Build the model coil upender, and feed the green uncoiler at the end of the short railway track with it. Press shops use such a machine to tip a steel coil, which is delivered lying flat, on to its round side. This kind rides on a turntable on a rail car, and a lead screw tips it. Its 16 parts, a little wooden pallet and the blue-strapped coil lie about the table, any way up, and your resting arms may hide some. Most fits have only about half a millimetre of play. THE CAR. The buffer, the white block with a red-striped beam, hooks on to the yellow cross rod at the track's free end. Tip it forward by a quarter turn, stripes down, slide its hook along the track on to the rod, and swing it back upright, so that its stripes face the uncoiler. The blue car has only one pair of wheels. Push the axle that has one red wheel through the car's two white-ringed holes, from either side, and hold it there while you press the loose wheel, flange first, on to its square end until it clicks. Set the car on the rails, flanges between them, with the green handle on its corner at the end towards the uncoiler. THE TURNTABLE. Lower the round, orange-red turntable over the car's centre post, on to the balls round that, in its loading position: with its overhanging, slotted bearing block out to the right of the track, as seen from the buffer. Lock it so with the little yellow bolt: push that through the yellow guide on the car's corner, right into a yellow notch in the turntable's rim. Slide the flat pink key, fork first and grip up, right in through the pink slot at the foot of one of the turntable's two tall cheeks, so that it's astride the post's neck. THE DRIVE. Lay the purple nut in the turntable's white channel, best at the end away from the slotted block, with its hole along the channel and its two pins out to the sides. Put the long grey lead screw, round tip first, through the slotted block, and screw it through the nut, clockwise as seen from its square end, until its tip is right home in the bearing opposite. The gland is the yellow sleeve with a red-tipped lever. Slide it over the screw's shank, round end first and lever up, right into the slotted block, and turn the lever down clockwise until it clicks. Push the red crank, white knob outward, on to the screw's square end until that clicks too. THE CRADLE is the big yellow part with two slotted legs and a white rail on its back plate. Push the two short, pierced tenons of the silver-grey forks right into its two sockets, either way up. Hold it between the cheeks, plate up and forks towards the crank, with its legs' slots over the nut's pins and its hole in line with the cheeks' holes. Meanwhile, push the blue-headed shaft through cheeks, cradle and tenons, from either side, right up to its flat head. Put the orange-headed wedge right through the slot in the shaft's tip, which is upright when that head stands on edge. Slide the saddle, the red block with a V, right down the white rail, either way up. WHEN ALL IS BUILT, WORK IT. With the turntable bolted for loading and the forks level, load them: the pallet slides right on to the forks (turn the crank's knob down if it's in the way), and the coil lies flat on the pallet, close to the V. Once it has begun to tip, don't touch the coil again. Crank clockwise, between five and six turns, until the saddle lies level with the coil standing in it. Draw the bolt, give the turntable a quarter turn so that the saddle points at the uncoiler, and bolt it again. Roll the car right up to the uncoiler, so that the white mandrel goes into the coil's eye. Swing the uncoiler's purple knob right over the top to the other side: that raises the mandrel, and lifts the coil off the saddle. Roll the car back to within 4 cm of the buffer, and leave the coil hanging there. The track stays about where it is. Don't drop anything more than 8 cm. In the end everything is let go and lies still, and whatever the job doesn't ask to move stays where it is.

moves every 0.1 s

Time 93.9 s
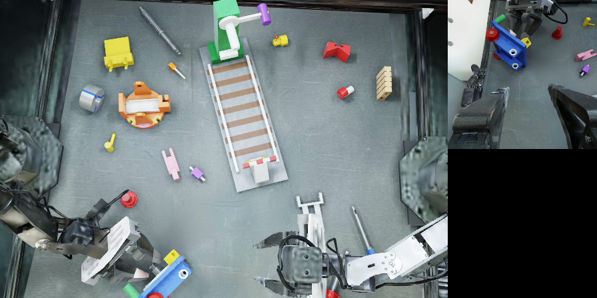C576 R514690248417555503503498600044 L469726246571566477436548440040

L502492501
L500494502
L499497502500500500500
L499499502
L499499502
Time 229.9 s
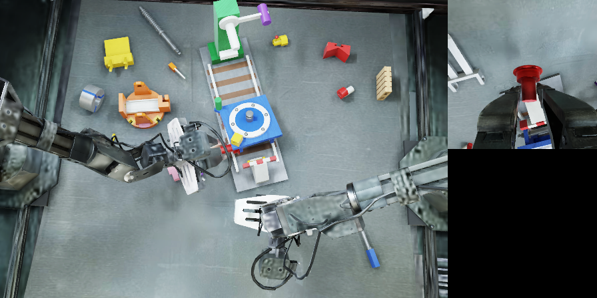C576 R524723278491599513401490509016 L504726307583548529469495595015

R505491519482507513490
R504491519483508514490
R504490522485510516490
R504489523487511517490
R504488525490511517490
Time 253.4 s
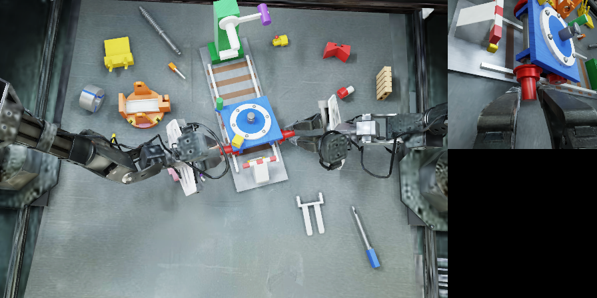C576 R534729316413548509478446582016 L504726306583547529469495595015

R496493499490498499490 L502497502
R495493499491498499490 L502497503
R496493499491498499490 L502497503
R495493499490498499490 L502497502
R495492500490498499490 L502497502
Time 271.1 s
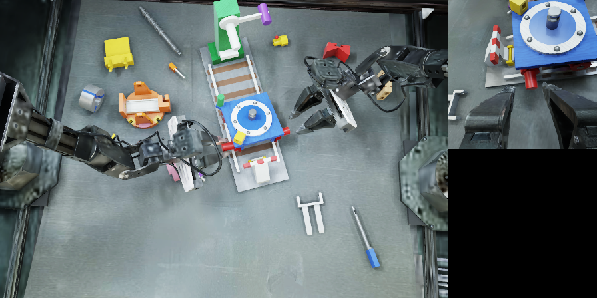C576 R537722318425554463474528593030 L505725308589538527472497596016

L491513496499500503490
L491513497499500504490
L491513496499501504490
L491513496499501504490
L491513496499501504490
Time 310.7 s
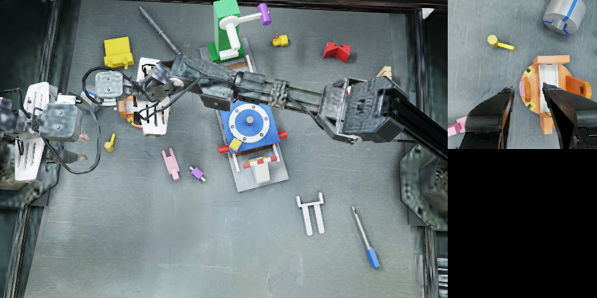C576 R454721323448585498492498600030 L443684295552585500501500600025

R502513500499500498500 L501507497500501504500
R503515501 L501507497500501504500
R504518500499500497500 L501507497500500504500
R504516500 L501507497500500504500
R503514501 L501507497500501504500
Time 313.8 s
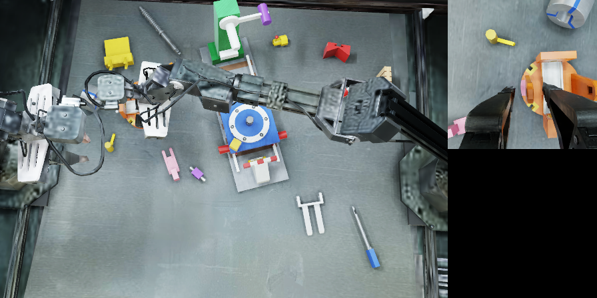C576 R455725323449586497493499600030 L443685295550586500501500600025

R501505502 L500502499
R502503501 L500502498
R501501500 L501502499
L501502499
R501502501 L500502499
R501502501 L500502498
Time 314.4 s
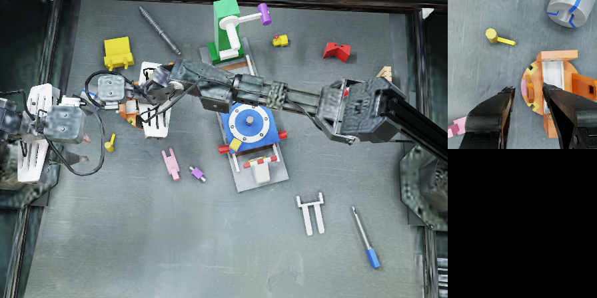C576 R455725323449586497493499600030 L443685295550586500501500600025

L500502498
R501502501 L500502499
L501502498
R501502501 L501502498
R501502501 L500502499
L500502498
R501501502 L500502499
R501502501 L500502498
L501502499
L501502499
L500502499
L500502498
L501502498
L501502498
L500502498
L500502499
L501502499
L500502499
L500502498
L500502498
L500502499
L501502499
R500500500500500500470 L500502498
R499499500500500500470 L500502498
R500500500500500500484 L501502498
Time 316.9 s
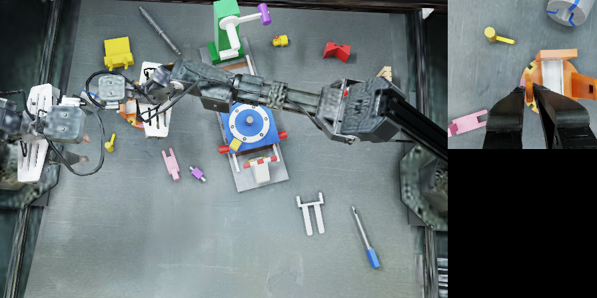C576 R455726323450586497493499600007 L443685295550586500501500600025

R500500500500500500494 L501502498
R499500499500500500494 L501502499
R500499500500500500494 L501502498
L500502499
L500502499
L501502498
L500502498
L500502498
L500502499
L501502498
L501502499
L500502499
L500502498
L500502498
L500502499
L500502498
L501502498
L500502499
L500502498
L500502498
L500502499
L501502499
L500502499
L500502498
L501502498
L500502498
L500502499
L500502499
R500485500 L501502498
R502471500 L500502498
R508458500500499501494 L500502499
R513449501500498502494 L501502499
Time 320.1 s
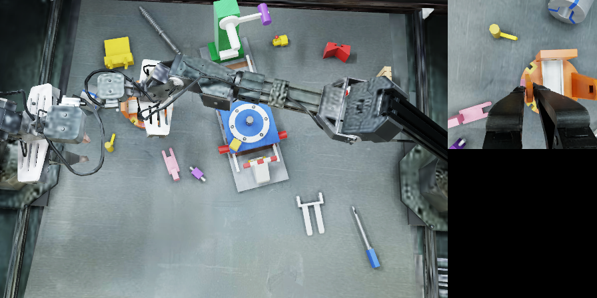C576 R458720323452588496491500600007 L443685295550586500501500600025

R524442501500497503494 L500502498
R534446500500496503494 L501502498
R539456499500496502494 L501502498
R539465497500496503494 L501502499
R537473496500497502494 L500502499
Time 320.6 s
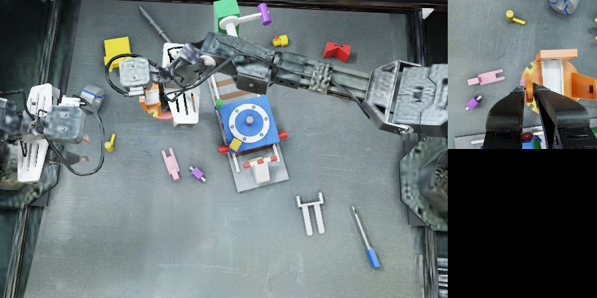C576 R472704321452587492485500599007 L443685295550586500501500600025

R538478495500497502494 L500502499
R540481495500497502494 L500502498
R539484494500498502494 L500502498
R539486493500498502494 L500502499
R540491492 L500502499
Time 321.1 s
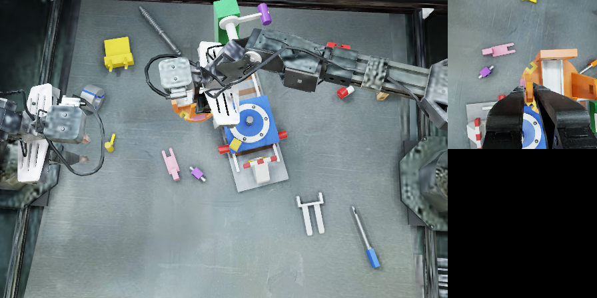C576 R489698318452587490481500598007 L443685295550586500501500600025

R539493492500498501494 L501502498
R540496492 L501502498
R539498492500498501494 L500502498
R536501493 L500502499
R530502494 L500502498
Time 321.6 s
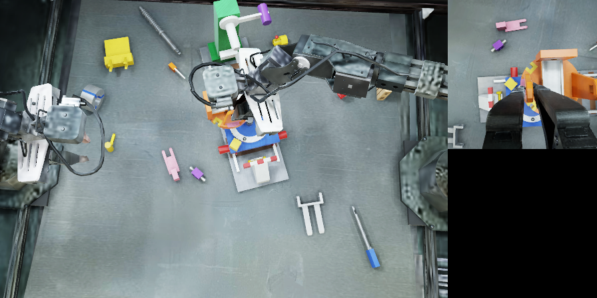C576 R505696315451587489478500598007 L443685295550586500501500600025

R524504495500499501494 L500502499
R519506495 L500502499
R516506496 L501502498
R511505498 L501502498
R509506499 L500502498
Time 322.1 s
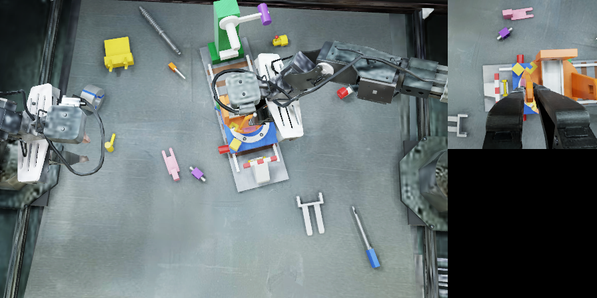C576 R513697313450586489477499597007 L443685295550586500501500600025

R508507499 L500502499
R508508498 L500502499
R507507498 L500502499
R507507498 L500502499
R506507499 L501502498
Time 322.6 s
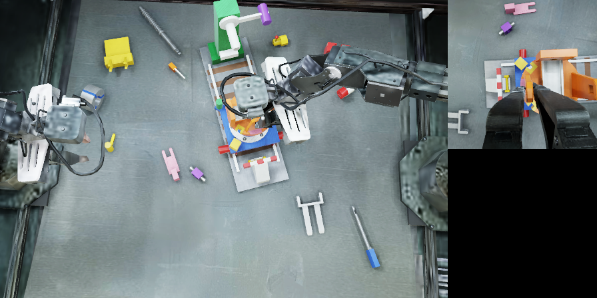C576 R516698312450586489477499597007 L443685295550587500501500600025

R504506499 L501502498
R502504500
R501504501
R501504500
R501505500
R501504500
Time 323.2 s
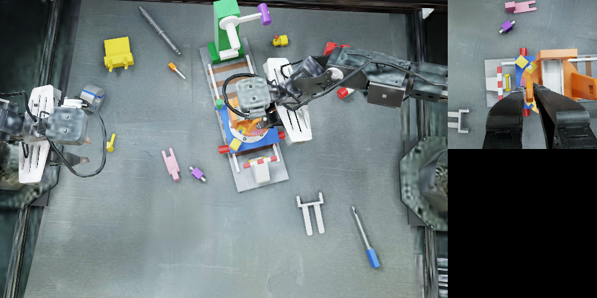C576 R516698312450586489477499597007 L443685294549587500501500600025

R501504501
R501504500
R501504500
R501504500
R500505500
R501504501
R501504501
R501504500
R501504500
R501504500
R500503500
R500503500
R500502500
R500502501
R500502500
R500502500
R500502500
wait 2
R499503499
R498503499
R498507499
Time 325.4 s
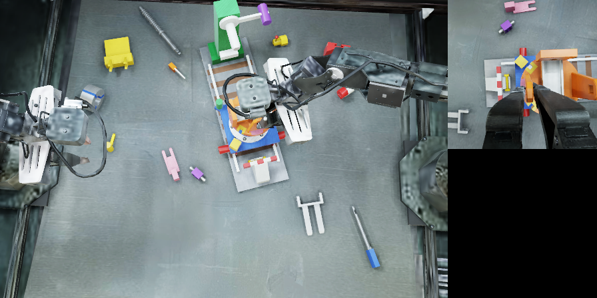C576 R516699312450586489477499597007 L443685294549587500501500600025

R498510499
R499511499
R499512498
R499512498
R500512499
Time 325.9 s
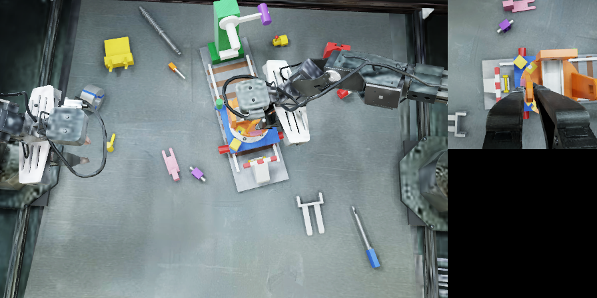C576 R516702312449586490477499597007 L443685294549587500501500600025

R500509498
R499507498
R500506498
R499505498
R499505498
R500505498
R500504498
R500505498
R500504498
R500505498
R500504498
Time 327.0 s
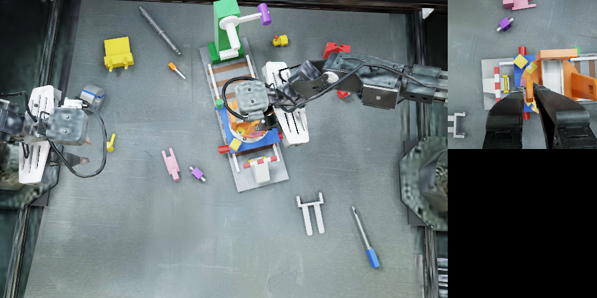C576 R516703312450586489477499597007 L443685294549587500501500600025

R499502499
hold
hold
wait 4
R499495499500499500494
R500492498
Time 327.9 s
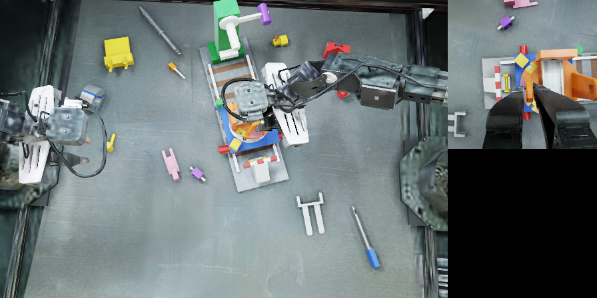C576 R516704312451586489477500597007 L443685294549587500501500600025

R499488499
R498486500
R498490501
R498495500
R498498501
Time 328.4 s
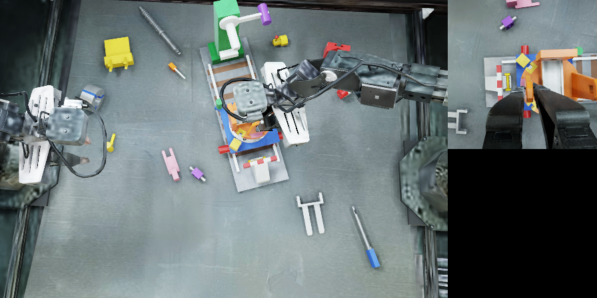C576 R516702311452587488476500597007 L443685294549587500501500600025

R498501500
R499504500
R501506500
R501505500
R501504500
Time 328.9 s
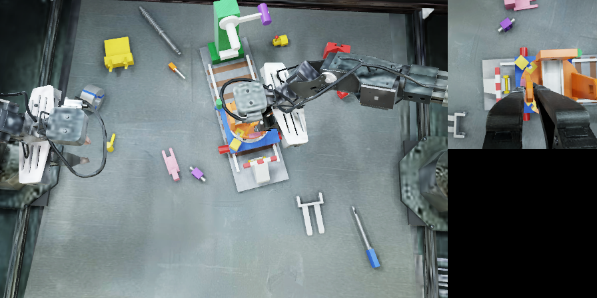C576 R515703312450586489476499597007 L443685294549587500501500600025

R502503500
R501502500
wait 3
R501497500
R502494500500500499494
R502490500
R500486501
R498490501
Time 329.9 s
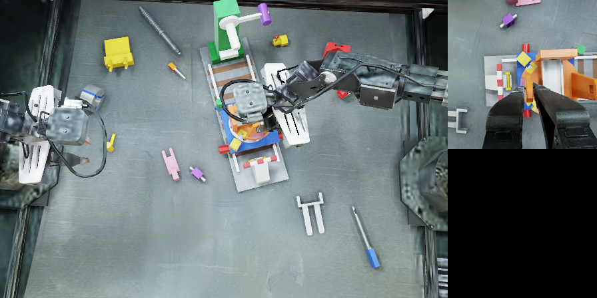C576 R516703311453587488475500597007 L443685294549587500501500600025

R498494501
R498497501
R498499502
R499502501
R500505501
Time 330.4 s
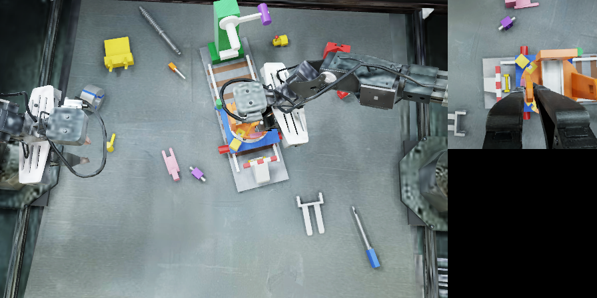C576 R516703312451587489476499597007 L443685294549587500501500600025

R500504500
R501503500
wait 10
R499498501
hold
hold
R499502500
R499505500
R499504500
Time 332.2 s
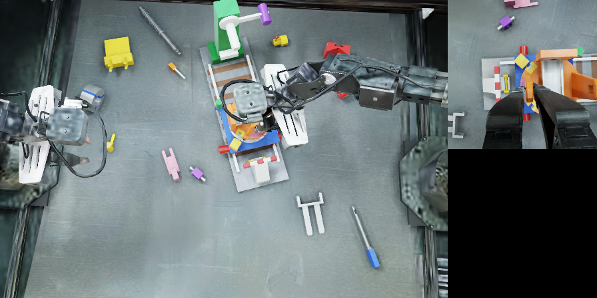C576 R516705312451586489476499597007 L443685294549587500501500600025

R500508499
R500509500
R501508499
R501509499
R500510499
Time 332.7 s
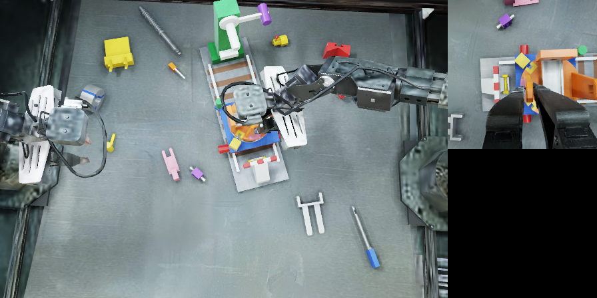C576 R516707312451586489476499597007 L443685294549587500501500600025

R500508500
R501509500501500499494
R500509499
R500507500
R500508499
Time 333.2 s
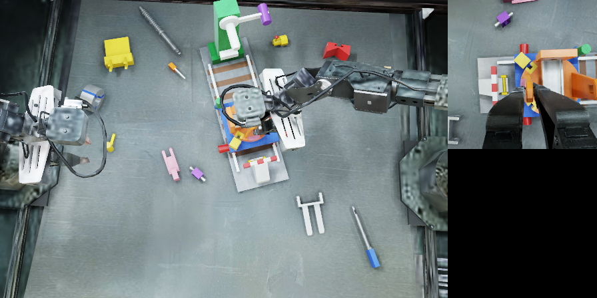C576 R515709312451586490477498597007 L443685294549587500501500600025

R501509499
R501508499
R500500500
R500500500500500500494
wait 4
R500501500500500500515
R500501500500500500515
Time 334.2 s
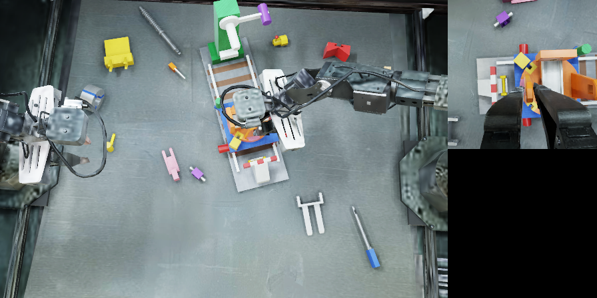C576 R515710312450586490477498597014 L443685294549587500501500600025

R500500500500500500512
hold
R501502499
R501502499
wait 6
R505490499500500500500 L499508502498493503513
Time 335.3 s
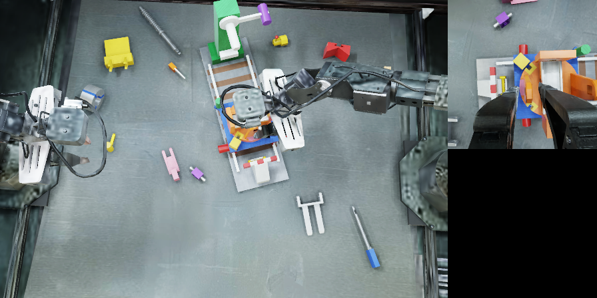C576 R515710312450586490477498597021 L443685294549587500500500600027

R509478499500501501500 L499515502497487506513
R504470494499503505500 L499522502497482508508
R496469488498505508500 L497525502498482508500
R486475479496507512500 L497525502499483508500
R479480470495507514500 L496524503499483507500
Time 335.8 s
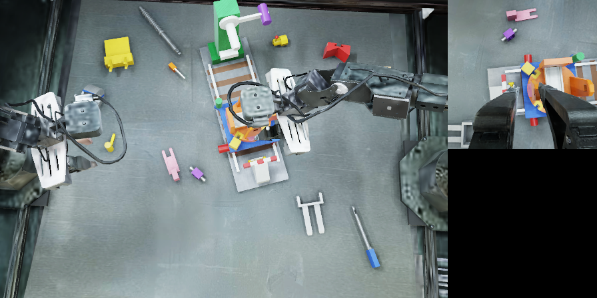C576 R514700307442581491482498598021 L443693295540591507472505596036

R482486476496506511500 L496519503500488506500
R481490474495506512500 L496518503500488505500
R480495471494508513500 L496518503501486505500
R482495474494507512500 L496516503501489504500
R484501472494509513500 L495518503502488504500
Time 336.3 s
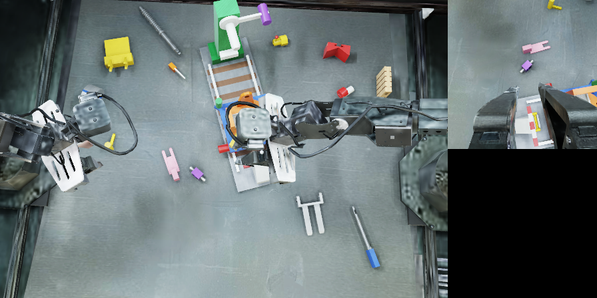C576 R505698295428569492492503600021 L443699296533594513453504588036

R484508472492512514500 L494521505502484505500
R488514474493515514500 L494523505502481505500
R495521479494516512500 L493523506503481504500
R503522489497518511500 L493522506504481503500
R510523495500520510500 L493521506505481503500
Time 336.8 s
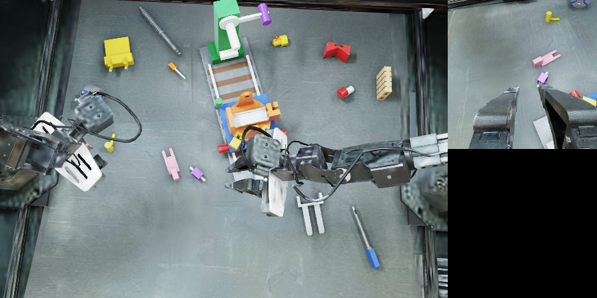C576 R502704286415553506514512598021 L441707298523594523428500569036

R518523503503521508500 L493520507506481502500
R524523508505521507500 L492521508506481502500
R530519515507520506500 L492519508506481500500
R533517518508519505500 L492519509507482500500
R534511520510517504500 L491517509508483499500
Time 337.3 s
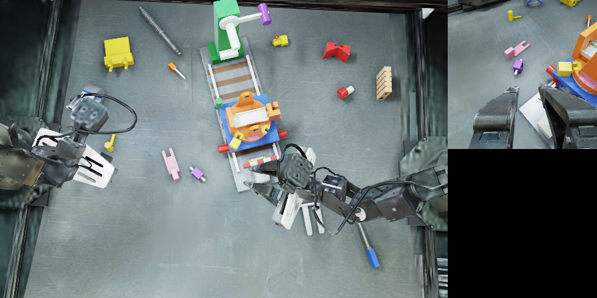C576 R513713291417543536542505591021 L440714300515592536410498543036

R531508518510514503500 L492516509507485499500
R525505515509511503500 L493512508506489499500
R515503509505506501500 L493514510507489499500
R507502504502503501500 L493515511507489498500
R502502501 L494513509505492499500
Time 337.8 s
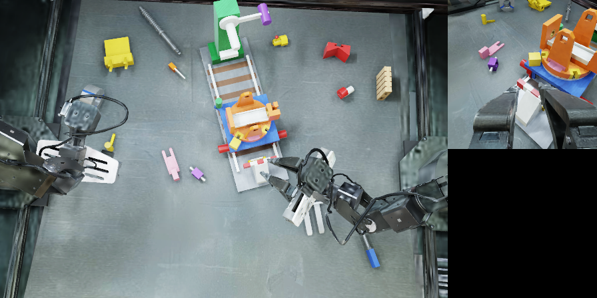C576 R521714295421537550553499585021 L439719303510589545403499523036

L495512509504496500500
L496510508503497500500
L495510509503498500500
L494510509503498500500
L495509509502497500500
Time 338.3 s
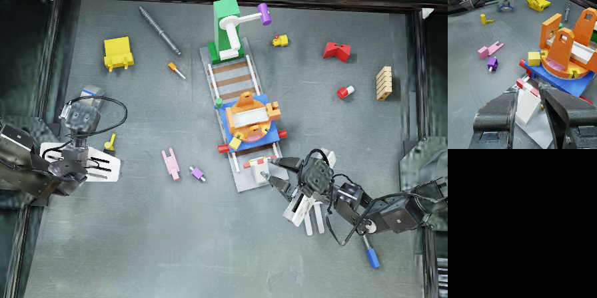C576 R521714295421537550553499585021 L439723304510588547402501520036

L495510509502497501500
L495507509502498501500
L494505508
L494503506
L495502505
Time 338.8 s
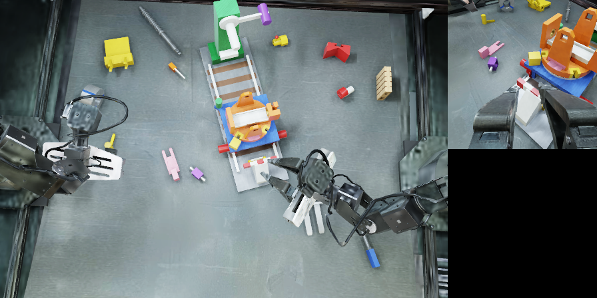C576 R521714295421536550553499585021 L439725305510587548402501518036

L494502505
L494502506
L494502505
L494502506
L494502505
L494502505
L495502505
L495502505
L495502505
L495502505
L495502505
L495501505
L494501505
L495502505
L495501504
L496501504
L496501504
L496501504
L496501504
L497501503
L497501503
L498500502
L498500502
L497508506
L498513509
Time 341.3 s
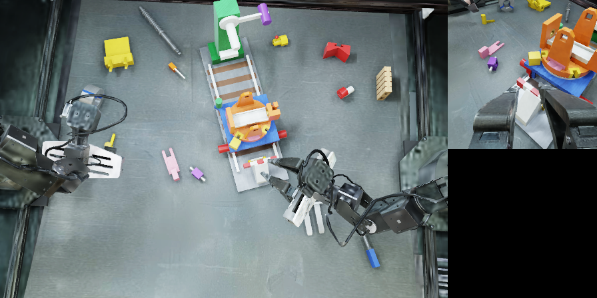C576 R521714295421536550553499585021 L438726307509587549402500518036

L498514510
L499512509
L499511508
L498510507
L497506505
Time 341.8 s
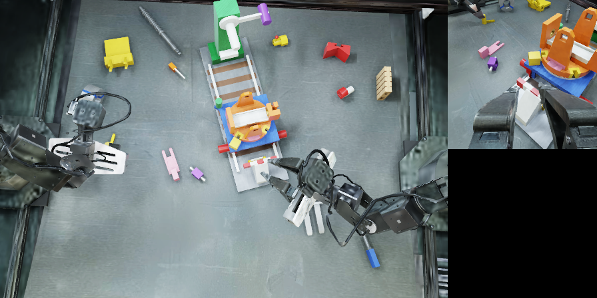C576 R521714295421536550553499585021 L439731310509587549402500518036

L497506504
L498506505
L498508506
L498507506
L498505504
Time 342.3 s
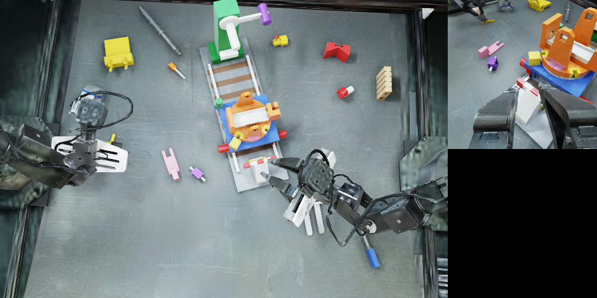C576 R521714295421536550553499585021 L439733311509587549402500518036

L497503502
L497501502
L497501502
L497501502
L497501502
L497501501
L497501501
L497500501
L497501501
L498500501
L497500502
L497500501
L497500501
L496500502
L497500502
L498500501
L498500501
L497500502
L497500501
L497500501
L497500501
L497500501
L497500501
L498500501
L498500501500500500463
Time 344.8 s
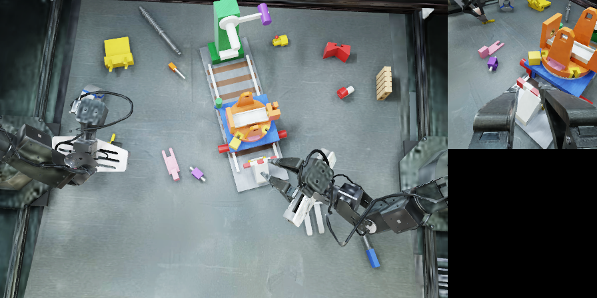C576 R521714295421537550553499585021 L439734311509587549402500518030

L498500501500500500463
L499500501500500500477
L498500501500500500488
L499500501500500500488
L499500500500500500488
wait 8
L503488500
L505476500
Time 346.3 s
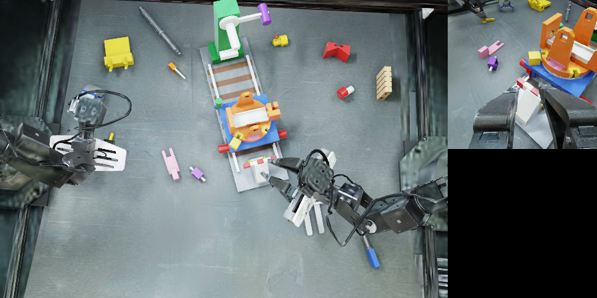C576 R521714295421537550553499585021 L438732312508587549402499518012

L517470495500502499490
L526469492499504499490
L535475489499505499490
L541479488499505499490
L536485490499504499490
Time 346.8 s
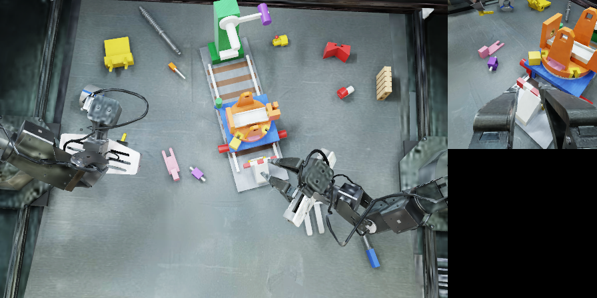C576 R521714295421536550553499585021 L448722308510587548403498524012

L538488491499505498490
L541490490499506498490
L541491490499506498490
L543491490499506498490
L545491489500506498490
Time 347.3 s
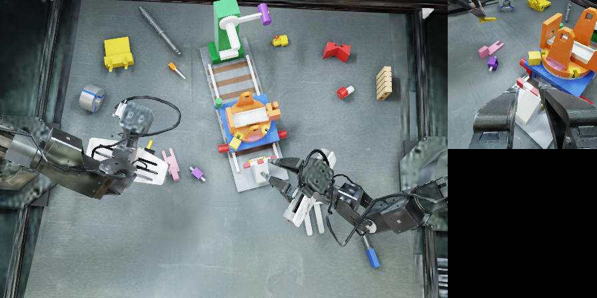C576 R521714295421536550553499585021 L463720304514587547405498531012

L542492490500505498490
L543492490500506498490
L545492490500507498490
L542492491500506498490
L542493492500506498490
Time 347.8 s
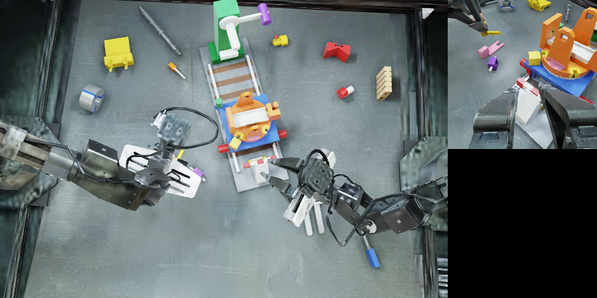C576 R521714295421536550553499585021 L479719299518587546408498540012

L541494492500506498490
L538494493499505497490
L533493495499504497490
L529493496499504497490
L525493497500503497490
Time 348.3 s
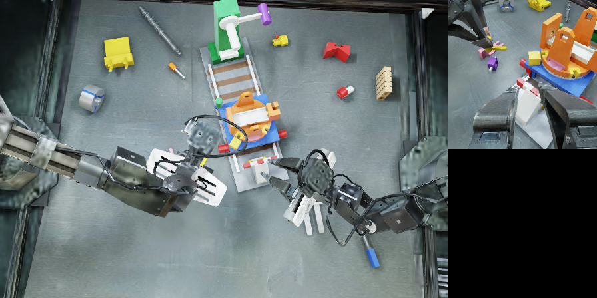C576 R521714295421536550553499585021 L491720296520587545411497545012

L522493498500503497490
L517492498500502497490
L516491500500502497490
L516491501499502497490
L516491502499502497490
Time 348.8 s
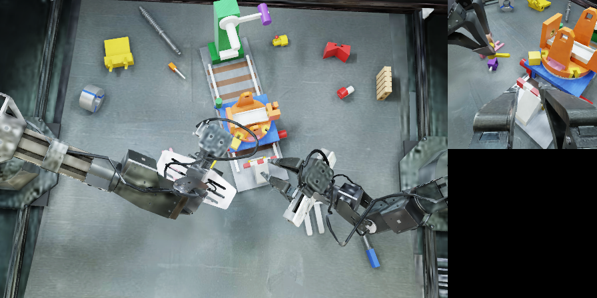C576 R521714295421536550553499585021 L495720296521587545412497547012

L516492503500502497490
L516491502500501497490
L514491500500501497490
L511491501499501497490
L508491501499501497490
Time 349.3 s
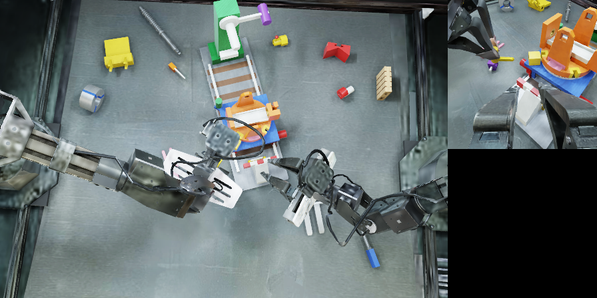C576 R521714295421536550553499585021 L498721296522587545412497548012

L508490501499501497490
L508490500500501497490
L507490500500501497490
L507490500500501497490
L508490499499501496490
L508490499499501496490
L507490500500501497490
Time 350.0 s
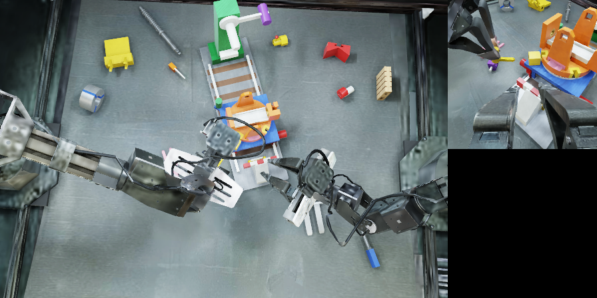C576 R521714295421536550553499585021 L498721296522587544413497548012

L506491500
L507491500500501497490
L507491499499501497490
L507490499499501497490
L506491500
L507491500500500497490
L507490500500500497490
L507490500500501497490
L507490499499501497490
L507490499499501497490
L508490499499501496490
L507490500500501497490
L507490500500500497490
L507489500500500497490
L507491499499501497490
L508490499499501496490
L508490499499501496490
